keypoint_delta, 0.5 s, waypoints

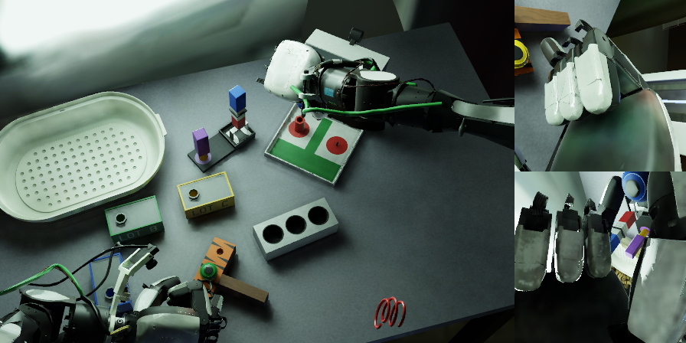R 86 905 658, -10 99 -7, 76 3 -65, 26, tips 42 99 68, 45 47 73, 24 75 5, 38 73 -10, 51 70 -25. L -95 949 328, 20 86 46, 92 0 -40, 51, tips 33 -107 77, 36 -31 80, 22 -73 12, 37 -72 -1, 51 -71 -14. Camera 1008, 0 87 50, 100 0 0

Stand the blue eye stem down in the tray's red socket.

R486514500534504503508501526t500500500r500500500 L500500500506500497494500502t500501500i500499500r500500500
